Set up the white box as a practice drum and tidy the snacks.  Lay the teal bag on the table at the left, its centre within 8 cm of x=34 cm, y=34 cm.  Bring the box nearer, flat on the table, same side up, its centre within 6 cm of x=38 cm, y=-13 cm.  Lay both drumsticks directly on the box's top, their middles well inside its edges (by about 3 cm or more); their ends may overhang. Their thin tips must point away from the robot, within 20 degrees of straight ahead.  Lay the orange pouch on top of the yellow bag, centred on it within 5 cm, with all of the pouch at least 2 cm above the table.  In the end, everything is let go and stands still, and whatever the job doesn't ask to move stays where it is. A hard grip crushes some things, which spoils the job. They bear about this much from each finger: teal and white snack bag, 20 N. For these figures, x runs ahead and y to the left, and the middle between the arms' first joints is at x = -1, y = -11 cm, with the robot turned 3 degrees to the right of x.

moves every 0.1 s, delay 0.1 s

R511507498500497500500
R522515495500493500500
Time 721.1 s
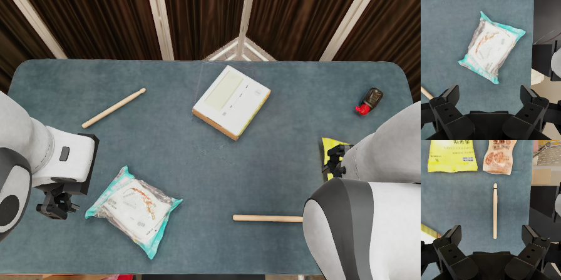C568 R561642280502600500498501400085e554557161 L437643284500600499494499400085e430557167

R543529491500487500500
R561542486499482500500
R573551482499479500500
R577556480498477500500
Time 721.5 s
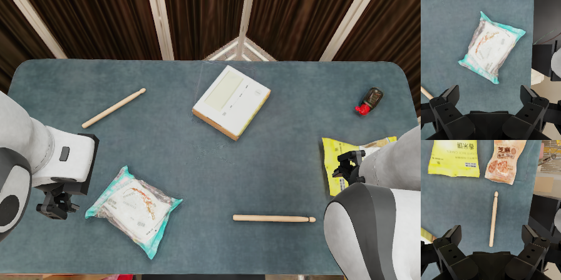C568 R574650277501600502513502401085e556556162 L437643284500600499494499400085e430557167

R577557481498476500500
R576558482497476500500
R576558483497476499500
R577558483497476499500
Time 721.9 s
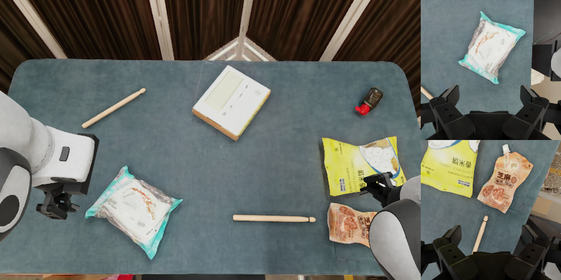C568 R596664272499600503536503407085e560554168 L437643284500600499494499400085e430557167

R570553484496478499500
R563548485496481498500
R548535490496486498500
R536524494496489497500
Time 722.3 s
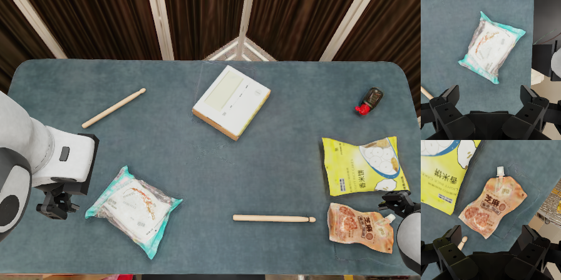C568 R614678268498600504552504415085e565551179 L437643284500600499494499400085e430557167

R521515497496493497500
R512508500497495498500
R506505500497496499500
R505504500498497499500
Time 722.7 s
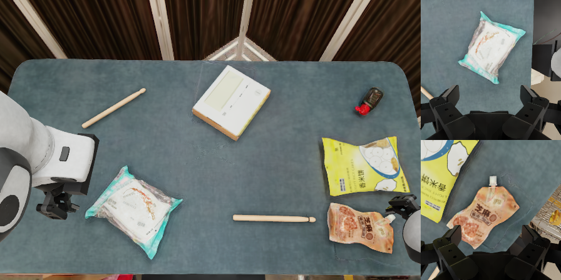C568 R618680267499600502556502417085e566550185 L437643284500600499494499400085e430557167

R505504499498497499500
R504505498498498499500
R504505498498498499500
R504504499
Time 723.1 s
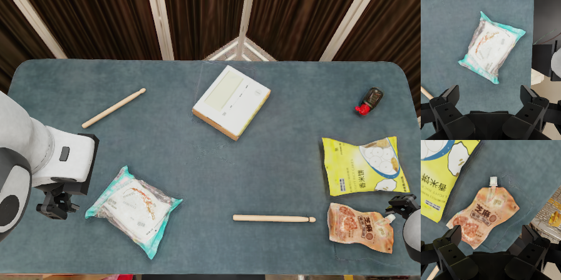C568 R618681267499600501557501418085e567550186 L437643284500600499494499400085e430557167

R503503500
R502501501
hold
hold
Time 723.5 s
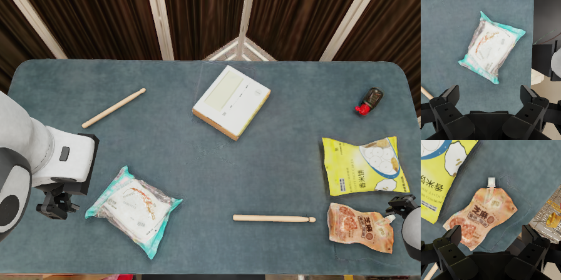C568 R619682267500600500558500418085e567550187 L437643284500600499494499400085e430557167

hold
hold
R507508505500500500465
R515517510500501500465
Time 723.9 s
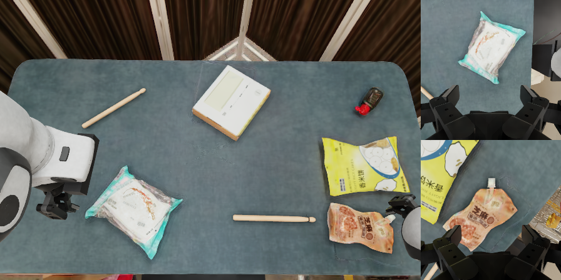C568 R620682267500600500558500418085e568550190 L437643284500600499494499400085e430557167

R530533520500501500465
R541547528499501501480
R541556527
R538561523495501498500
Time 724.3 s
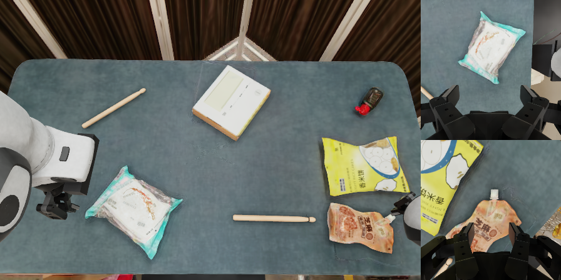C568 R628690273498600505558505418050e570551205 L437643284500600499494499400085e430557167

R525558515495501498500
R512552510496501499500
R504540506
R501528503
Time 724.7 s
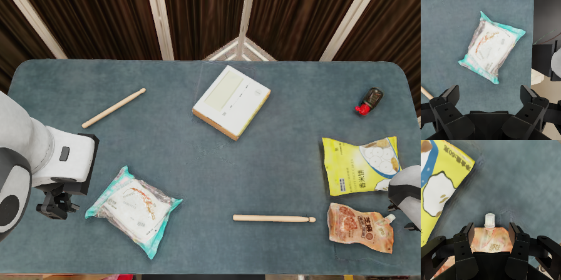C568 R634706276502600499559498419050e571557229 L437643284500600499494499400085e430557167

R500518503502502502500
R500512503503502502500
R499508504503502502500
R498508504502502502500
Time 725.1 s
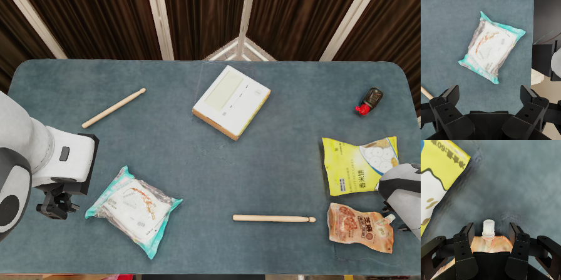C568 R634711276502600498559497419050e572561236 L437643284500600499494499400085e430557167

R498506504502502502500
R498505504502503502500
R498504503502503502500
R498503503502503502500
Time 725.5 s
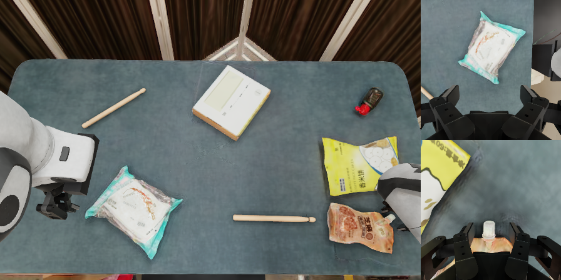C568 R634712276502600498559497419050e573561237 L437643284500600499494499400085e430557167

R498502503502502502500
R498502503502502502500
R499502503502502502500
R499501502
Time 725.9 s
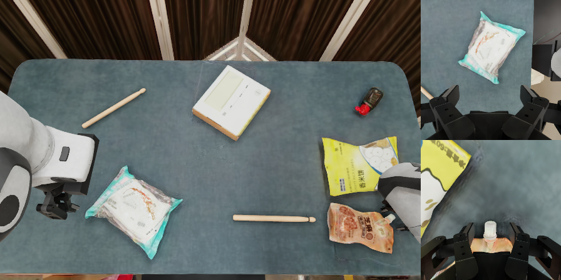C568 R634712277501600500558499419050e573561237 L437643284500600499494499400085e430557167

hold
hold
hold
hold
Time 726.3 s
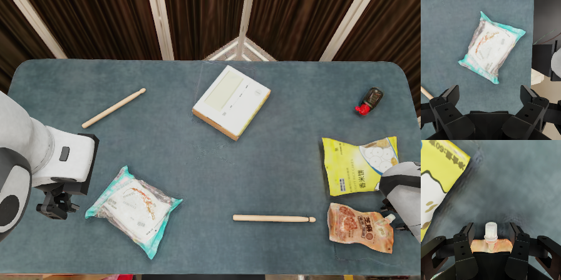C568 R634712277500600500557500418050e574561237 L437643284500600499494499400085e430557167

R499500500500500500460
R499500500500500500460
R499500500500500500460
R499500500500500500465
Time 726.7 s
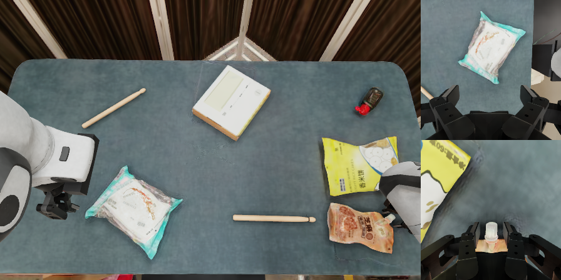C568 R634712277500600500557500418019e574561237 L437643284500600499494499400085e430557167

R499500500500500500481
R500500500500500500482
R500500500500500500482
R500500499500500500482
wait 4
R500489500
R500478499
R499461500
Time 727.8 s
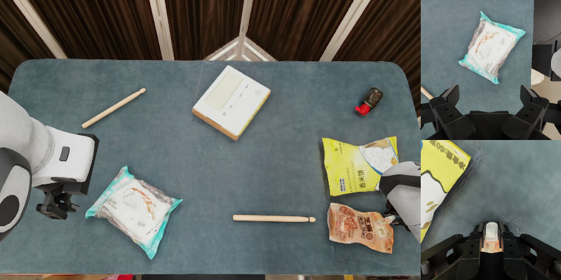C568 R634712277500600500557500418018e573561235 L437643284500600499494499400085e430557167

R498445500
R495438501
R491436501502501502490
R489450499503501502490
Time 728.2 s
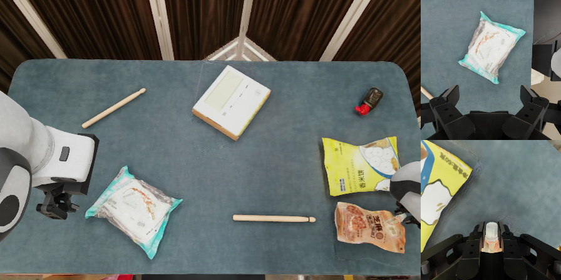C568 R637699278502600498558497419018e571557228 L437643284500600499494499400085e430557167

R489463497502501502490
R489479495
R490489494
R491494493
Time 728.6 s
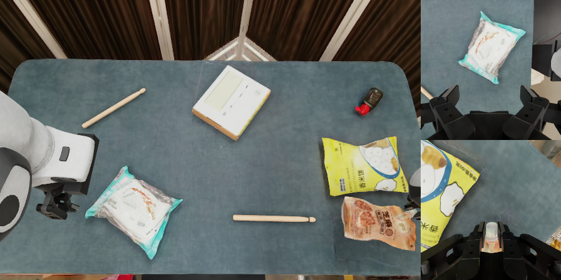C568 R636691279500600500558500419018e571553218 L437643284500600499494499400085e430557167

R492495494
R493494494
R493494495
R493493496
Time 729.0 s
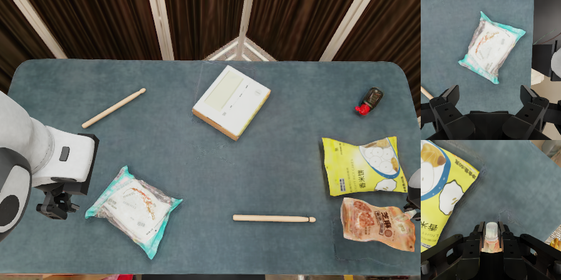C568 R635692278501600499558499419018e571553217 L437643284500600499494499400085e430557167

R494494497
R496495498
R498497499
hold
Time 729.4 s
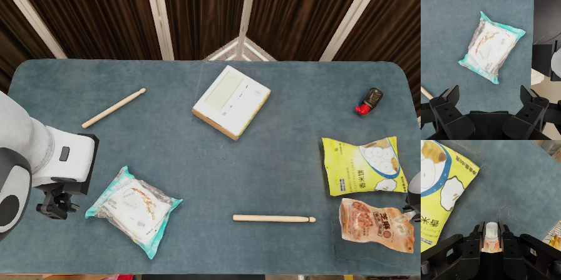C568 R633690277500600500558500418018e571552214 L437643284500600499494499400085e430557167

hold
R502502500
R502502500
R502502500
R502502500
R502502500
R502502500
R502502500
R505502514 L509510501500498500500
R507501527 L517520501500496500500
R513501552 L534538502500492500500
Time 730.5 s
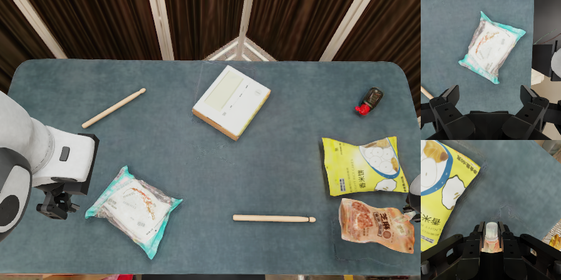C568 R634689278500600500558500419018e570552216 L437643284499600500494500400085e431557168

R516501573 L548556502500489499500
R520503589 L558569502499487499500
R523506597 L561576502498486499500
R525509595 L561577502497485499500
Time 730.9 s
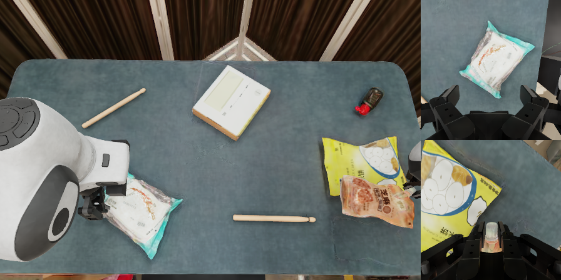C568 R636686299501600501557500418018e570557228 L452658285499600502505502400085e432554174

R525510591 L561577503497485499500
R522520566 L561576503497484499500
R517528544 L562576503497484498500
R511532524501501503490 L556569502497486498500
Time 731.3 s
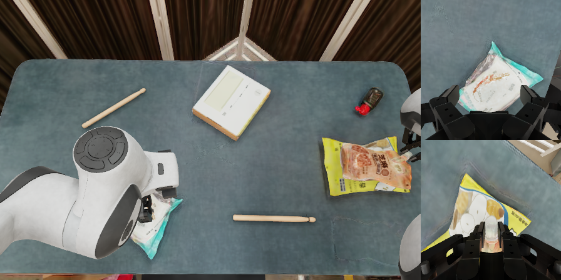C568 R641689320503600498558497419018e570566244 L468678286498600503520504402085e437550192

R507530512502501503490 L551561503496488498500
R504522509503501503490 L538544504497491498500
R503516510504500502490 L526531507497494499500
R503511512504499502490 L514518507498496499500
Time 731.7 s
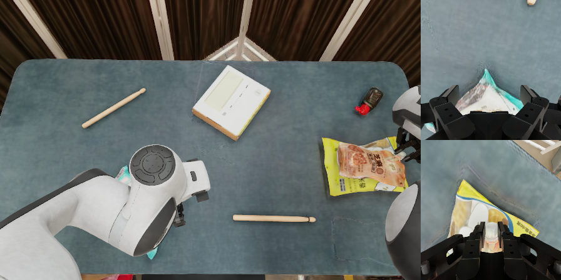C568 R642697320502600496557496418018e572571250 L481693285500600501529501404085e441550210

R503509512505499502490 L506510507
R503507512505499502490 L502505505
R503506511504499502490 L500504504
R503505511504499502490 L500504503
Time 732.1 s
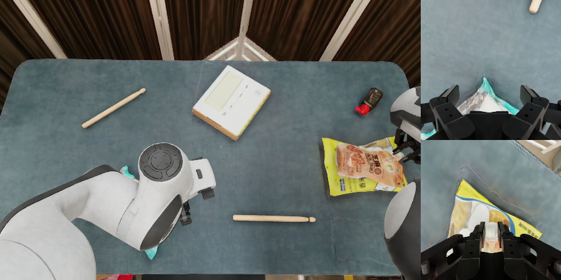C568 R642698320501600496557496418018e572571250 L483694286501600500531500405085e442550214

R503505511504499502490 L500504503
R503504511504499502490 L500504503
R503504511504499502490 L501504502
R504504509503499501490 L502504501
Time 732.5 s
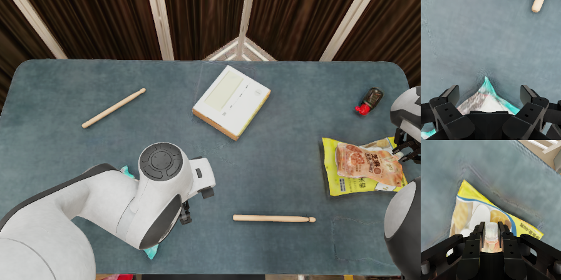C568 R642699321500600498557498418018e573572251 L482694287500600500531500405085e442550215

R503504506 L502503501
R502502503 L501502500
hold
hold
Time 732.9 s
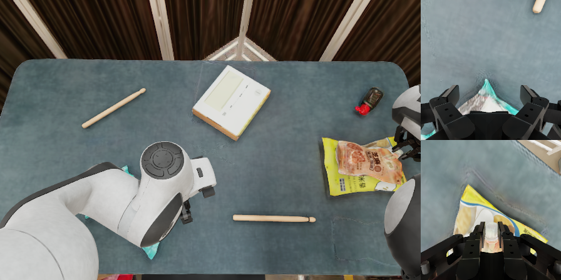C568 R643700323500600499557500418018e574573252 L483695287501600500531500405085e442551217

hold
hold
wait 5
R499500499500500500540 L500512498500502501500
R499500499500500500540 L501525497501504501500
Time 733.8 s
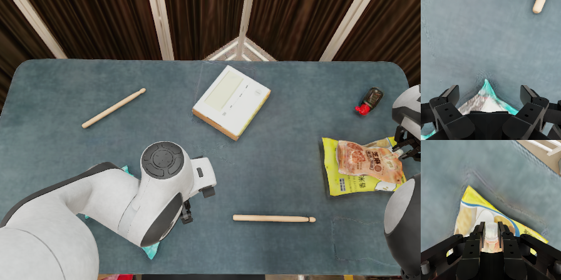C568 R643700323500600500557500418018e574573252 L483696287500600500531500405085e442551219

R499499499500500500540 L501537496
R499499499500500500540 L501546494
R499485499500500500540 L500545493497500498500
R499471499500500500532 L499539495497499498500
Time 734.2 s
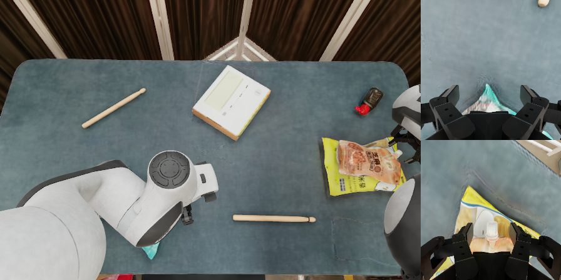C568 R643700323500600500557500418066e573572251 L483704287499600503528503404085e442553226

R485452508501497500519 L499531497497499499500
R471437515502494500507 L500524500
R448448527502489500500 L495516500
R431466535503487500500 L490510500
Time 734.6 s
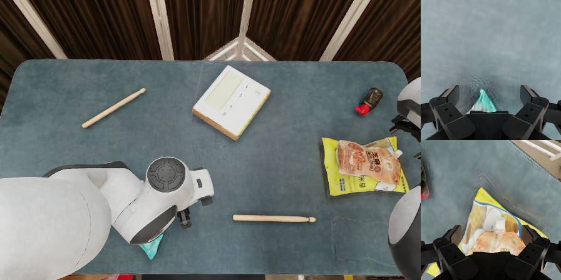C568 R638687329500600504562504421085e571569248 L481712286500600500528500404085e442556235

R421488539502485499500 L481506499
R418504539502484498500 L474504498
R422511540502484497500 L462503495500502500500
R426511541503484496500 L451503492500504500500
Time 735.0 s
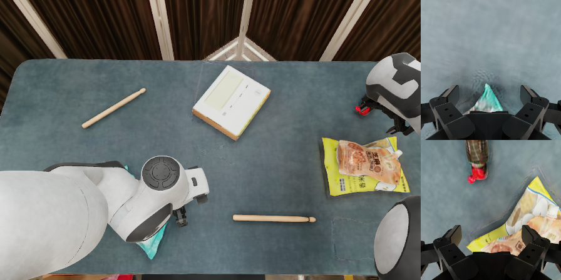C568 R612684344497599510574509433085e564566247 L477713287500600500530500405085e441557237

R431511543503484495500 L440501491500505500500
R433511545504484495500 L433498490501505500500
R434511549504484495500 L429495490501505500500
R434511552504484494500 L428493490501505500500
